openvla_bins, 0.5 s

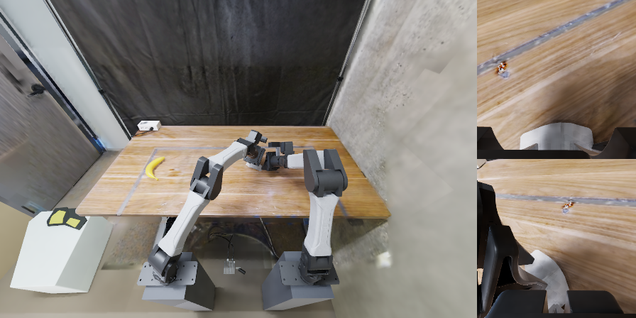R 141 56 915, -55 0 83, 83 -5 55, 0. L 89 28 929, 33 18 93, 86 34 -37, 44. Camera 700, 0 -71 -70

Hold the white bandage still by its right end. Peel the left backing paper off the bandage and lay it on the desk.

128 136 134 128 128 128 0 127 135 134 128 128 128 152
